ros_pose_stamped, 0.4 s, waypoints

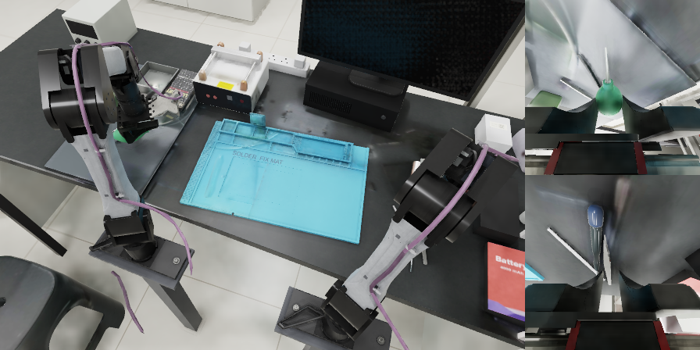R 271 -379 13, -2 0 -100, 22 -98 -1, 30. L 274 430 52, 4 2 -100, -82 -57 -5, 43. Camera -199 -146 783, 53 21 -82, 36 -93 0
right_pose: {position: {x: 0.2705, y: -0.3793, z: 0.0127}, orientation: {x: -0.994, y: -0.110, z: 0.008, w: 0.002}}
right_gripper: {position: 0.0303}
left_pose: {position: {x: 0.2741, y: 0.4297, z: 0.0519}, orientation: {x: -0.886, y: 0.463, z: -0.013, w: 0.020}}
left_gripper: {position: 0.0426}

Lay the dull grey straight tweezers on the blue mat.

right_pose: {position: {x: 0.2633, y: -0.3778, z: 0.0013}, orientation: {x: -0.993, y: -0.111, z: 0.026, w: 0.016}}
right_gripper: {position: 0.0302}
left_pose: {position: {x: 0.2931, y: 0.4414, z: 0.0932}, orientation: {x: -0.883, y: 0.461, z: -0.050, w: 0.078}}
left_gripper: {position: 0.0000}
